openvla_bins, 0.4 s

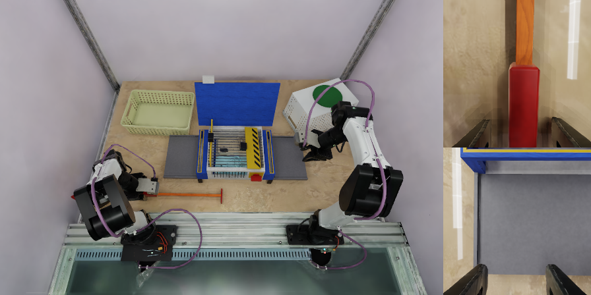R 306 24 895, -44 44 79, 1 -87 49, 39. L -306 184 973, 26 49 83, 0 86 -51, 40. Camera 949, -1 -50 -87

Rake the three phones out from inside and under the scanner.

128 128 128 128 128 128 115 128 128 128 128 128 128 117
